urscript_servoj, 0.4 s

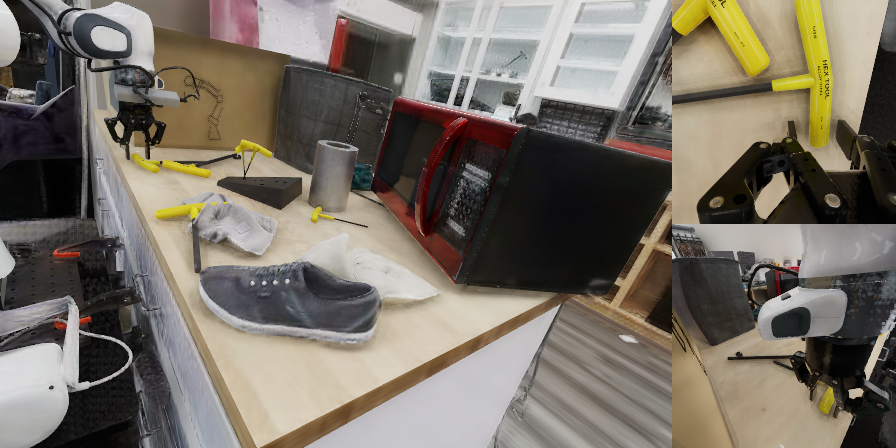R joints -53 -38 106 -134 50 133 -77, 311 385 17, 1 -3 -100, -100 -6 -1, 43. Camera 136 -652 294, 62 69 -37, 78 -59 19
servoj([-0.9314, -0.6590, 1.8587, -2.3418, 0.8732, 2.3178, -1.3513])
rq_move(130)

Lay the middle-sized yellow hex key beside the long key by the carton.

servoj([-0.9292, -0.6586, 1.8585, -2.3407, 0.8849, 2.3250, -1.3672])
rq_move(129)
